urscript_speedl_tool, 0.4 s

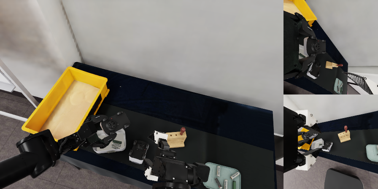R 27 830 261, -23 84 49, -24 44 -87, 83. L -134 852 374, 63 52 57, 51 28 -81, 76. Camera 1058, 0 84 53, 100 0 0

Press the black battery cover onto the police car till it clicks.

speedl(in_tool([0.000, 0.000, 0.000, 0.00, 0.00, 0.00]), a=5) # right
rq_move(0) # right
speedl(in_tool([-0.041, -0.023, -0.034, 0.13, -0.16, -0.16]), a=5) # left
rq_move(145) # left
